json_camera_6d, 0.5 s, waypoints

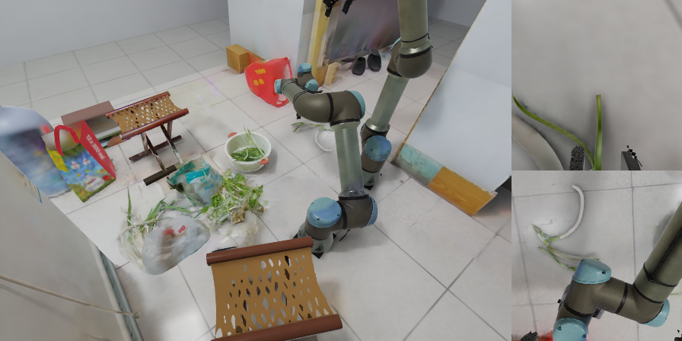R 315 -617 977, -10 52 85, -87 38 -33, 87. L 272 -349 1575, 1 67 74, -4 -74 67, 26. Camera 1014, 0 -67 -74
{"right": {"position": [0.315, -0.617, 0.977], "rotation": [0.490, 0.770, -0.409, -0.866, 0.376, -0.330], "gripper": 0.087}, "left": {"position": [0.272, -0.349, 1.575], "rotation": [-0.999, 0.037, -0.021, -0.041, -0.743, 0.668], "gripper": 0.026}}

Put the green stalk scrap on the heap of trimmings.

{"right": {"position": [0.315, -0.617, 0.978], "rotation": [0.490, 0.770, -0.409, -0.866, 0.377, -0.330], "gripper": 0.087}, "left": {"position": [0.275, -0.315, 1.609], "rotation": [-1.000, 0.027, -0.016, -0.031, -0.745, 0.666], "gripper": 0.026}}
